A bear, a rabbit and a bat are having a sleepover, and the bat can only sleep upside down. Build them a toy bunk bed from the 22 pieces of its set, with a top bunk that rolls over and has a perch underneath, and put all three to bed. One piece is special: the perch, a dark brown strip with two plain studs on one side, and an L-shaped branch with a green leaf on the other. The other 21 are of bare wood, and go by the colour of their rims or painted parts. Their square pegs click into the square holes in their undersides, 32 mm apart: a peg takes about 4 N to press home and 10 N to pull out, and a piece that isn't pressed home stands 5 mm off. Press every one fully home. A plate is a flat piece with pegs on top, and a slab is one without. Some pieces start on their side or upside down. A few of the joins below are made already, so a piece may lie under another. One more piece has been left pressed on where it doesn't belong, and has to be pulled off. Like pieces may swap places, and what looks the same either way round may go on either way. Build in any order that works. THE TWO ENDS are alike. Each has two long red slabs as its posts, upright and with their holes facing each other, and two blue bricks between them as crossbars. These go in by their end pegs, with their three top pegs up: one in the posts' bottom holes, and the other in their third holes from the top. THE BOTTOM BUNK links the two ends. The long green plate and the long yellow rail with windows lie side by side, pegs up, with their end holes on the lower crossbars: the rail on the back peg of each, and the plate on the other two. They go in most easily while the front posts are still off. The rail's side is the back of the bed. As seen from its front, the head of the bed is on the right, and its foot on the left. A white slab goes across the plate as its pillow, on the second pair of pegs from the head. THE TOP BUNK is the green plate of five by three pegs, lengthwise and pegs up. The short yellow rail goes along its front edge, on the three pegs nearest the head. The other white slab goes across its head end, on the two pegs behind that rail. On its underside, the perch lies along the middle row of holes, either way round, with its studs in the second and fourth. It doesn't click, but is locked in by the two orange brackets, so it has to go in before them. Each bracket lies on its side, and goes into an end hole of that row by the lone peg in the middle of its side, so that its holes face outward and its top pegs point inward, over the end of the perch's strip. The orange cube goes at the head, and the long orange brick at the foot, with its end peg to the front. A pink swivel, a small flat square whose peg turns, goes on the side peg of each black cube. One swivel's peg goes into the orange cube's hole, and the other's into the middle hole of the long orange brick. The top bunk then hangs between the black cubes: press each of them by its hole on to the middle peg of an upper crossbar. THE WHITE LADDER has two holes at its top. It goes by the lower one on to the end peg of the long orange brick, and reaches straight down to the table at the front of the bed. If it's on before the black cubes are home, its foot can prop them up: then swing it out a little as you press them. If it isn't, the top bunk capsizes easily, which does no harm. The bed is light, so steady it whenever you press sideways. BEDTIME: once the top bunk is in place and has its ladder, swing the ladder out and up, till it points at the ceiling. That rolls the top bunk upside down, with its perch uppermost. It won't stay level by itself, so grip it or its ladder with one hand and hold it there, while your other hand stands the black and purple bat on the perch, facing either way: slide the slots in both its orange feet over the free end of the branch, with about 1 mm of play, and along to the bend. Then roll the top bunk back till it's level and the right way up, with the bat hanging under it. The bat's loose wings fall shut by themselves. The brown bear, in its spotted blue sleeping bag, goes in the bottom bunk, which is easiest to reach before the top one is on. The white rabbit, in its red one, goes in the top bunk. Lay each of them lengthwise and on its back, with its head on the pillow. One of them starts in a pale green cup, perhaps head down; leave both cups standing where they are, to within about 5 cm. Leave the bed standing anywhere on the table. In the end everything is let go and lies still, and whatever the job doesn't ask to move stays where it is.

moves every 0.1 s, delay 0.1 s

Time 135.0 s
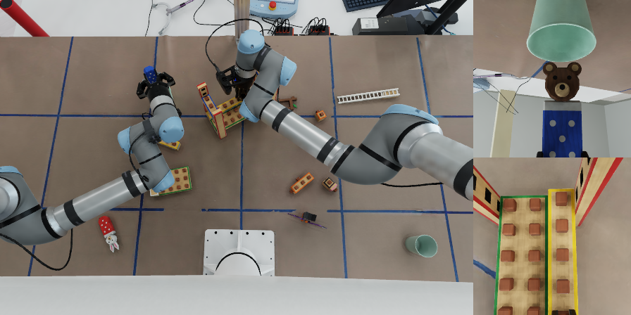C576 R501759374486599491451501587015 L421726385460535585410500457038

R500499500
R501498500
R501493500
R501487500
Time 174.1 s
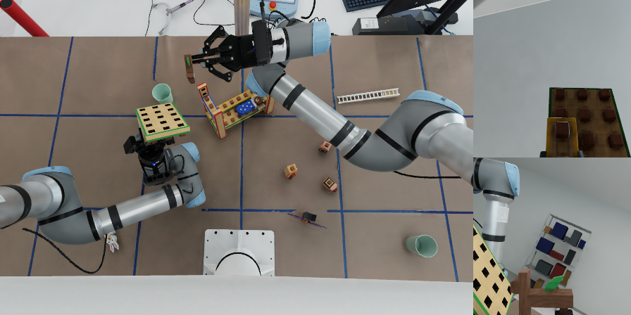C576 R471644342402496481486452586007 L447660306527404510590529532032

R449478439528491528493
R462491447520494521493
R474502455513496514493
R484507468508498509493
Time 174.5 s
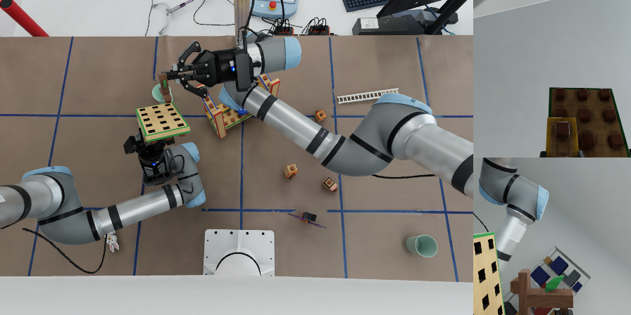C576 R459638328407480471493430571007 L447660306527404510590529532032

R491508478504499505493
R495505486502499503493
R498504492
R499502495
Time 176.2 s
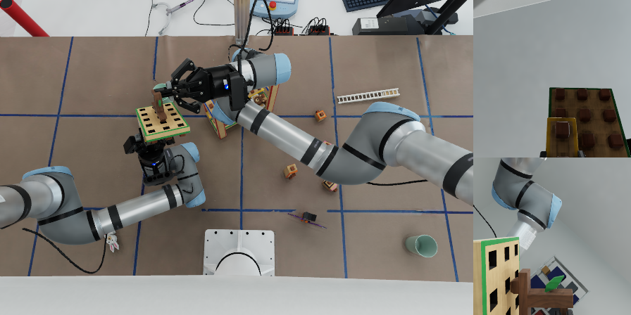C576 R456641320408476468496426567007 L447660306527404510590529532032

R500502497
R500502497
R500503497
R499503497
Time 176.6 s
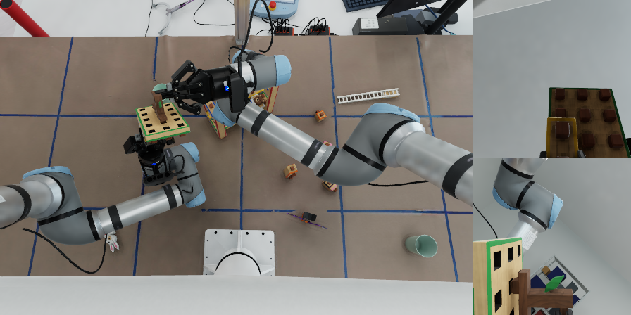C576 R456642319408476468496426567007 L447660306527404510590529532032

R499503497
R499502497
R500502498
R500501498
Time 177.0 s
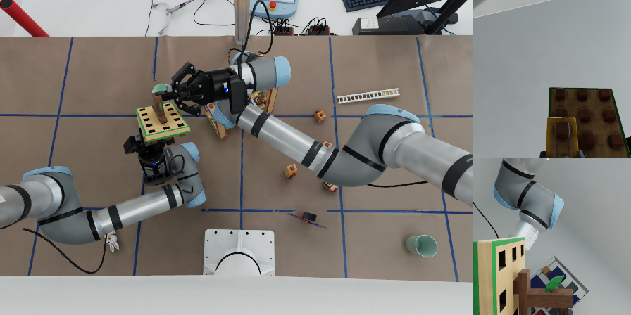C576 R456643319408476468496426567007 L447660306527404510590529532032

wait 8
R500501499
R500503498
R500503497
R500503497
R500503498
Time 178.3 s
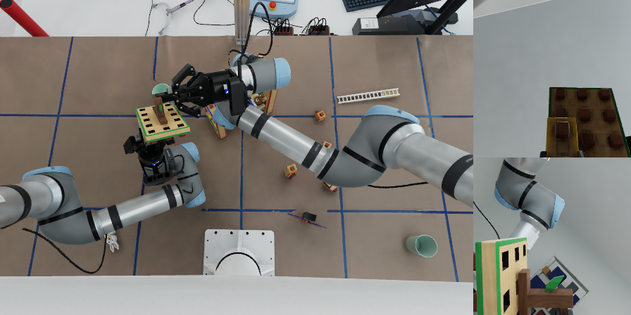C576 R456643318408476468496426567007 L447660306527404510590528532032

R500502499
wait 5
R500501499
hold
R500501499500500500514
R500501500500500500506
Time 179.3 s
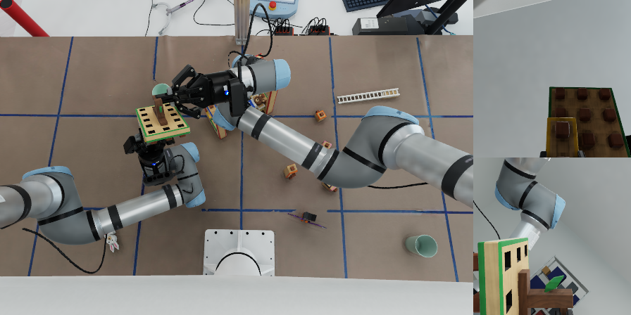C576 R456644318409476468496426567007 L447660306527404510590528532032

R500501500500500500506
R500501500500500500506
R501501501
R502501502
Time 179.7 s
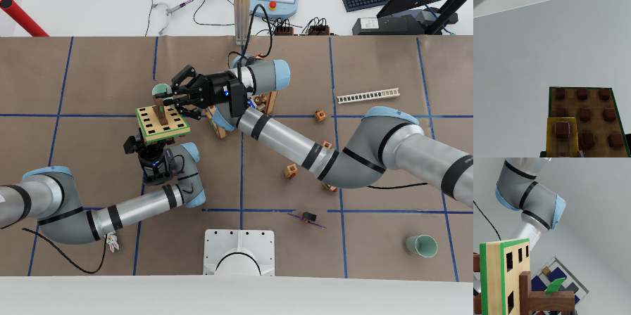C576 R456644317409476468496426567014 L447660306527404510590529532032

R507502504
R512503505
R522506509
R531508513
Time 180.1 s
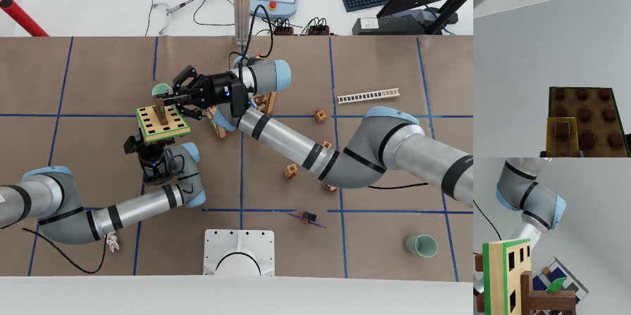C576 R457644317409475468496426567013 L447660306527404510590529532032

R543515516499502498532
R552520519498504496532
R562531520494508491532
R568540521491512487532
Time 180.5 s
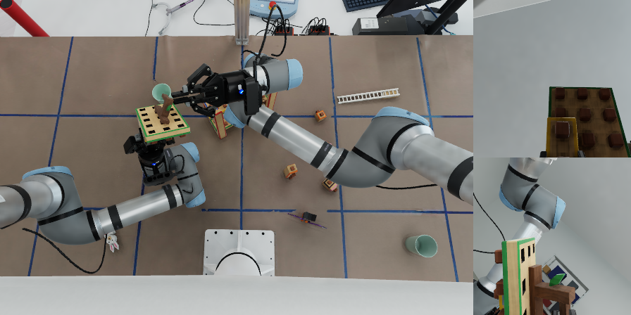C576 R466647320408476469496426568020 L447660306527404510590529532032

R573550520487516484519
R576556520484519481500
R578561520481521481500
R580564520480522480500
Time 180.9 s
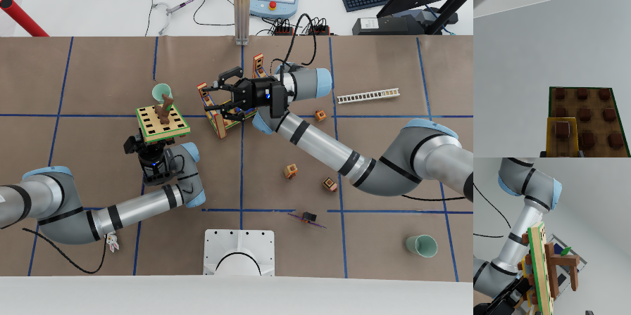C576 R483659325403486482496434575045 L447660306527404510590529532032

R581566520478522481500
R581568520477522482500
R581569520476522484500
R581569520476522485500
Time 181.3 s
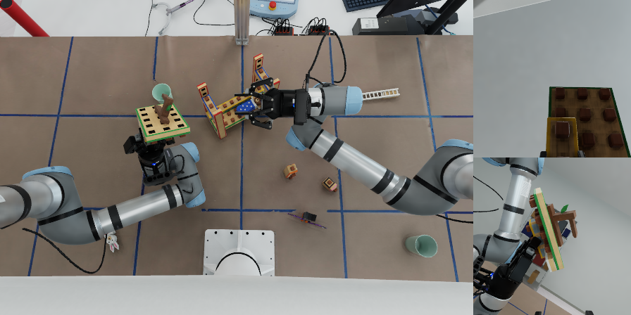C576 R502675329400500501501449586045 L447660306527404510590529532032

R582570520476522486500
R582570519476522487500
R582571519475523488500
R581571519475523489500
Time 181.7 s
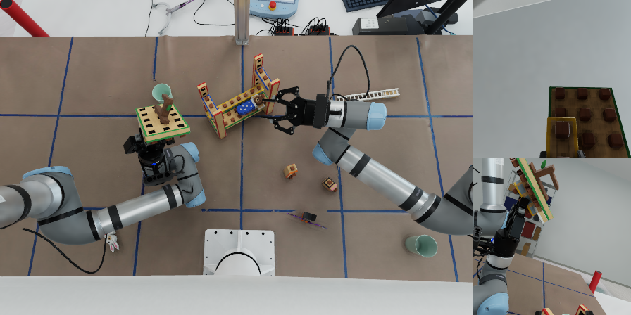C576 R521692333402514517512467594045 L447660306527404510590529532032

R581571518475524490500
R580571518475525490500
R580571517476526490500
R580572517476528490500
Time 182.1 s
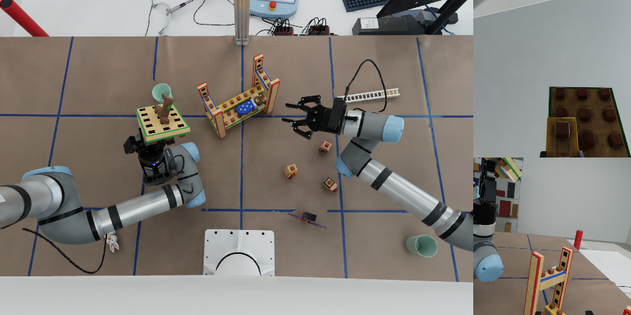C576 R541709337409527531528485595045 L447660306527404510590529532032

R579572516477529489500
R578571515478531488500
R576571514479533487500
R575570513480535486500
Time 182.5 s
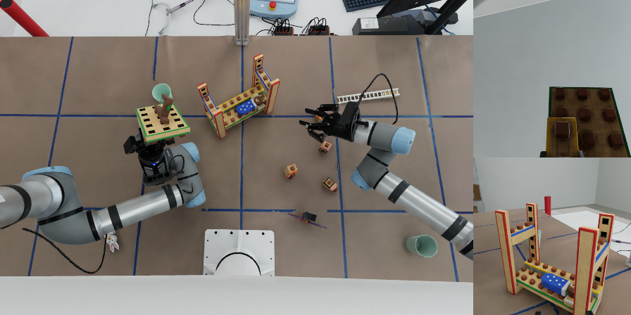C576 R559726341421542545550500587045 L447660306527404510590529532032

R574570511481537485500
R573569510483538484500
R569567507485537484500
R565565505488535484500
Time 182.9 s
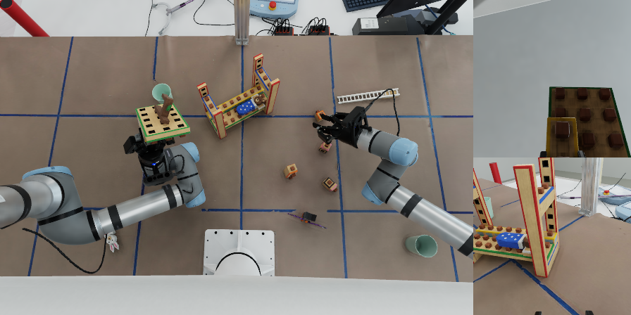C576 R576743344443559557573505568045 L447660306527404510590529532032

R555557502491528487500
R547549500494521490500
R534536499497513494500
R524525499498508496500
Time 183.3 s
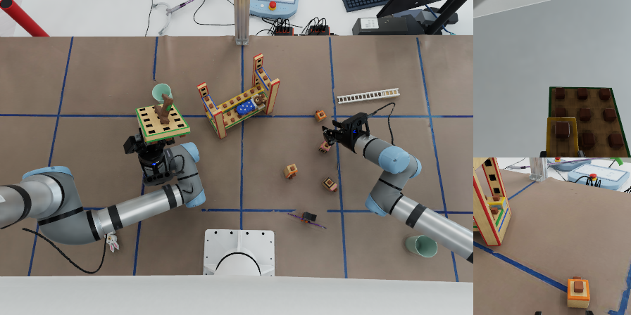C576 R589757344465570563588502548045 L447660306527404510590529532032

R516516499499504498500
R510509500
R506505500
R504503501
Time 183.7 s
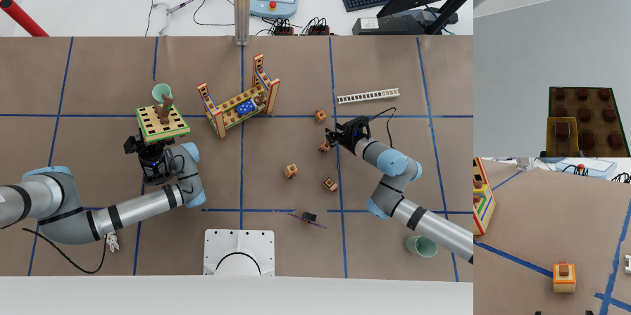C576 R594762344469571563590500543045 L447660306527404510590529532032

R503502501
R503502501
R502501501
R502501501
R502501501
hold
R501501502 L500501499
R500501503 L501502498501499500490
R496503510 L505508493505496503490
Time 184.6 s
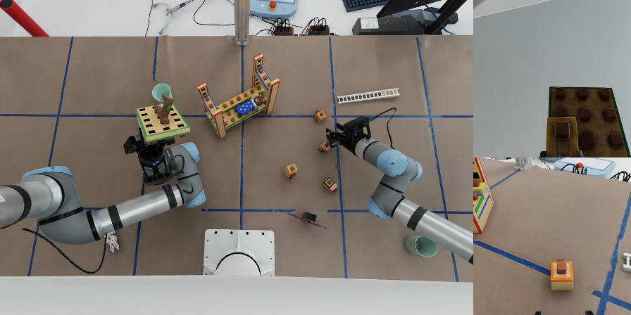C576 R594762344470571563590500543045 L447660306527404510590529532032

R492504517 L510514488509493505490
R488509525 L519525478516487509490
R486514530 L527533471522482513490
R485518531 L537540464529475517490
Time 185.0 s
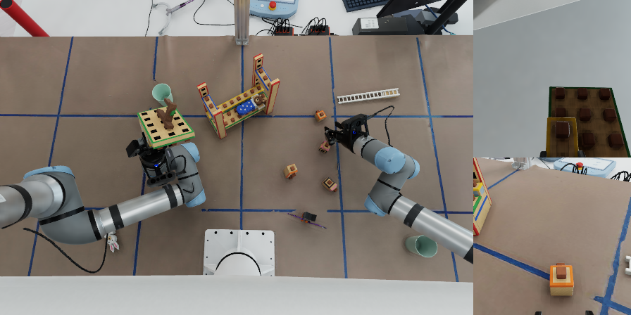C576 R593764347470571563590500543045 L450663303530405505587530539032

R486521530 L544544459535470520490
R488520526 L549546457540466522490
R490518522 L552546458543464524490
R492513516 L552545460546463525490
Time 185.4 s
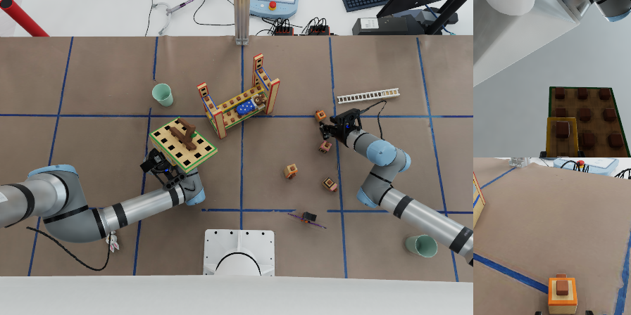C576 R590769354470571563590500543045 L459673293546412489570528566032

R494509511 L551544462548463527490
R496505507501500500492 L546543466547466528490
R498503505501500500492 L541541470546469528490
R499501503501500500460 L533537476539475525490
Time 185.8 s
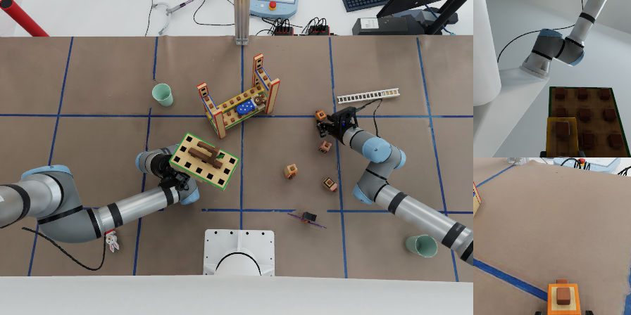C576 R588772357470571563590500543045 L472683284569432476541509591032

R499500502500500500460 L525533480532480521490
R498500501500500500460 L516525486522487514490
R498500501500500500462 L510519490514492509490
R499498501500500500469 L505512493507496505490
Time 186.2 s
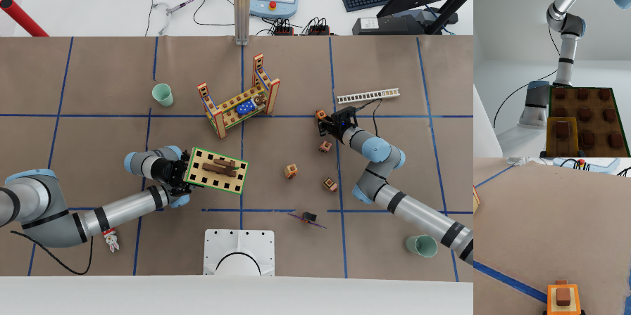C576 R588772357470571564590500543031 L479691279584453474524488596032

R499496501500500500469 L503507496504498503490
R499486501500500500469 L501503498
R499477501 L500502499
R500469501 L500501499
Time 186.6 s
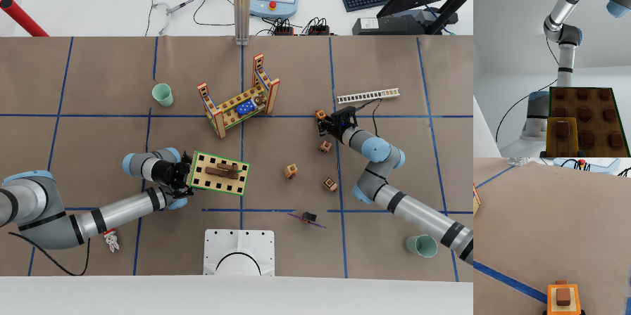C576 R588771357470571564590500543031 L480694278586457474521484596032

R501465501
R501470500
R501476500
R501484500
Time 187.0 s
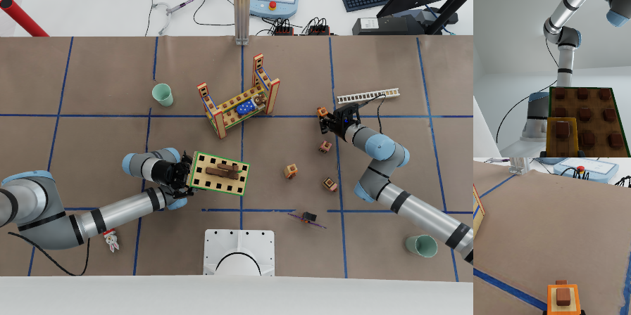C576 R588764357470571564590500543031 L480694278587457474521484596032

R500490501
R500494501
R500496501
R500497501
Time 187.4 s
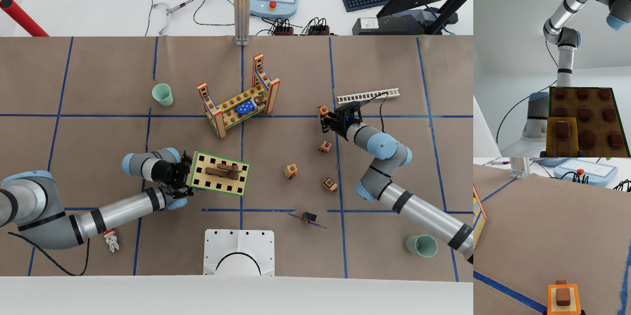C576 R588761357470571564590500543031 L480694278587457474521484596032

R501498501
hold
hold
hold
